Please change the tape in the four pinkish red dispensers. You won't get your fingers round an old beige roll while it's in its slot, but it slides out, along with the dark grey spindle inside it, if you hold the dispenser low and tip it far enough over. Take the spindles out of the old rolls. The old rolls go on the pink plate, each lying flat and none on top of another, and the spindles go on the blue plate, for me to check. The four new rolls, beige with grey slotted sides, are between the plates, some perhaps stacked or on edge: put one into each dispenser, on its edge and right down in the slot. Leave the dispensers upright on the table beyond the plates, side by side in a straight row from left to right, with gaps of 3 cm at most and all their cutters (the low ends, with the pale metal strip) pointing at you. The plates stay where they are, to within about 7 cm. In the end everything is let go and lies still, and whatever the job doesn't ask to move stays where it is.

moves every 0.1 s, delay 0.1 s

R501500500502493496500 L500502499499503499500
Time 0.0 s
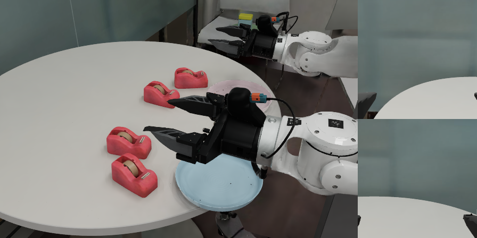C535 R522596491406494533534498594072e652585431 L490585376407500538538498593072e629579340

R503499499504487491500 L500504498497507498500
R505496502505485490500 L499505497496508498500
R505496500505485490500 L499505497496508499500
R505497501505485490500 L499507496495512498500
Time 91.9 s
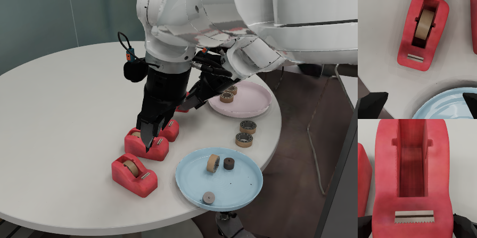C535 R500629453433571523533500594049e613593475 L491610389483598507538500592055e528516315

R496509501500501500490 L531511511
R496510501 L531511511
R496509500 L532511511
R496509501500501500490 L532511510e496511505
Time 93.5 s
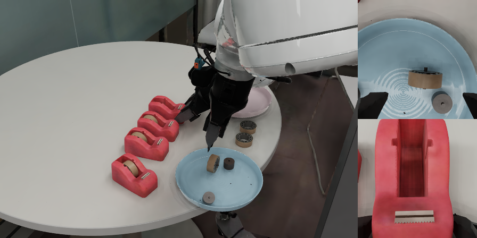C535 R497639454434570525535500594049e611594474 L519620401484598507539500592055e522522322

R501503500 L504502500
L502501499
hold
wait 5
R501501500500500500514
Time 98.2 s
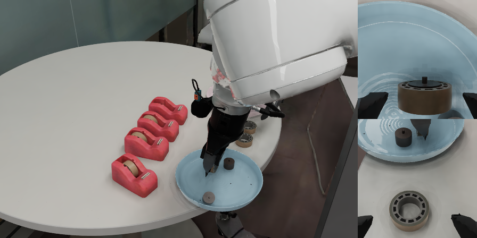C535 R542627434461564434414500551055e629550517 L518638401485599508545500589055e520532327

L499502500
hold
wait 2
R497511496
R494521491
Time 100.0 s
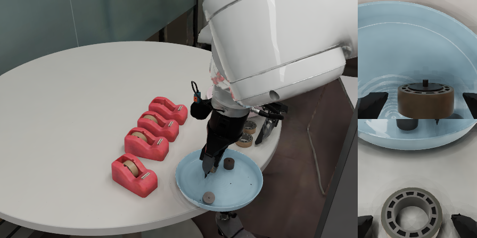C535 R538641427462564433413501550055e623563512 L518639401485599508545500589055e520532328

R499502498
hold
hold
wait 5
R500500500500500500460
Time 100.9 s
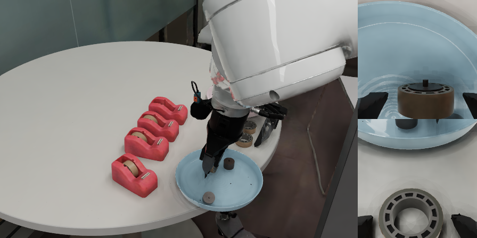C535 R538641427462564433413500550055e622564511 L518639401485599508545500589055e520532328

R500500500501500500460
R500500500501500500460
R500500500500500500460
R500500500500499500460
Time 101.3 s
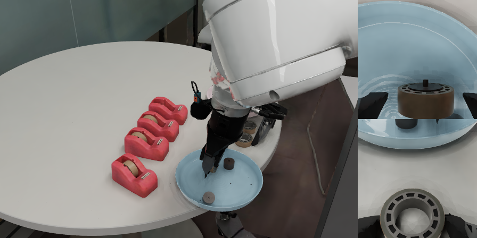C535 R538641427462564434414500550041e623563511 L518639401485599508545500589055e520532328

R500487500
R500473500
R499463500
R499461499
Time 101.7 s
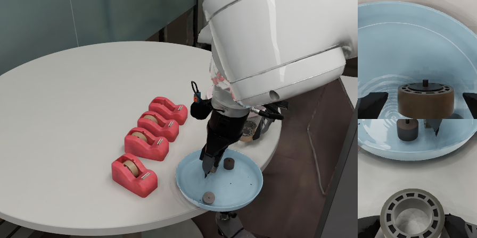C535 R538633427462565434413501550041e623561513 L518639401485599508545500589055e520532328

R499475499491515485490
R499490499482530470490
R501500500480534465490
R501499499479534465490e515517488
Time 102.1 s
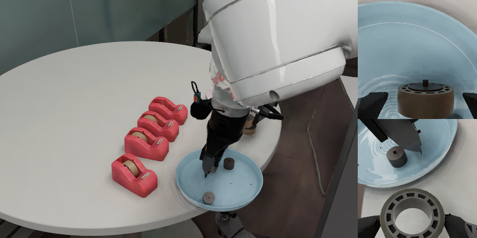C535 R538628427462565434444541572041e627561512 L518639401485599508545500589055e520532328

R500498499479534465490e516520485
R499498499479535465490
R499498499479535464490
R500499500479536463490
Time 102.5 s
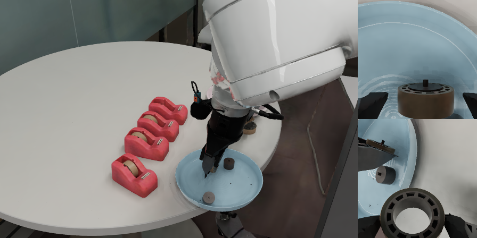C535 R538627427462564433514575564041e631567508 L518639401485599508545500589055e520532328

R500499500479536463490
R501499499479535463490
R488496506488520479490
R475494513497505495490
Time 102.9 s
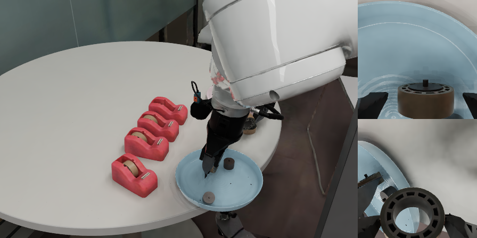C535 R537627427463564433571566525041e632571504 L518639401485599508545500589055e520532328

R467493519500503499490e483512493
R468494519500504499490e483512493
R468493518499505498490
R468494518499505496490
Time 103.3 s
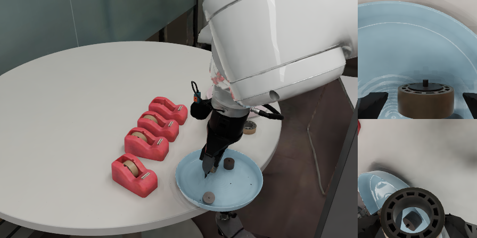C535 R525625434462565434574564521041e625575502 L518639401485599508545500589055e520532328

R468494518499507495490
R468494518499508495490
R469493518498509494490
R468493518498510493490e477512486
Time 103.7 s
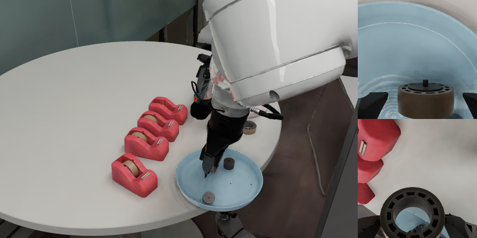C535 R513623441461567437581557511041e615578500 L518639401485599508545500589055e520532328

R469493518497511492490e476513483
R468492517496512492490
R468494519497513491490
R470495517497513491490
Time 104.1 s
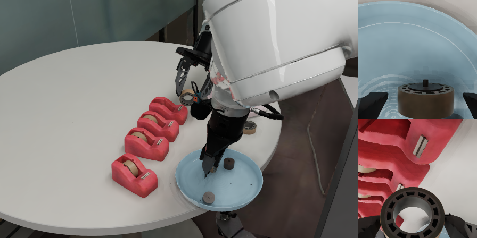C535 R501622448460570441589546495041e606581495 L518639401485599508545500589055e520532328

R482496511498508494490e484505488
R485498509498508495490e487506487
R483499509497510494490
R484499510498509494490
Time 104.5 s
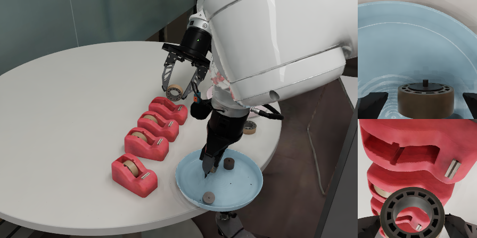C535 R494621452460572444591536481041e599582491 L518639401485599508545500589055e520532328

R489498507499506497490
R491500505499505498490
R491500505499505497490
R491499506499505497490
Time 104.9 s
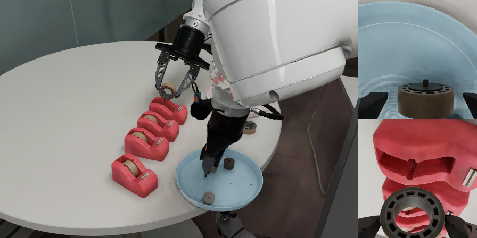C535 R490622454459573446591531473041e595582490 L518639401485599508545500589055e520532328

R492499505499504498490
R493500504499504498490
R492499505499504497490
R492499505499504497490
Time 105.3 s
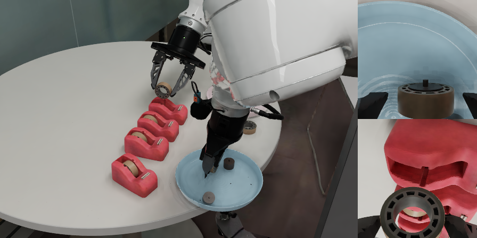C535 R487622456459574447591527468041e593581489 L518639401485599508545500589055e520532328

R495499503
hold
hold
hold
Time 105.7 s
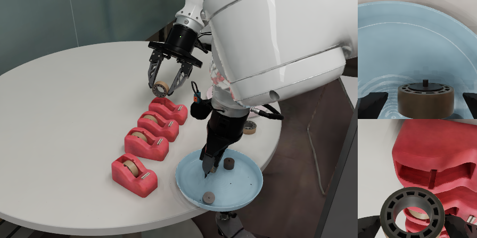C535 R486622456459574447590526466041e591581489 L518639401485599508545500589055e520532328

L500500501500501500460
L500500501500501500460
L500500500500500500460
L500500500500500500462
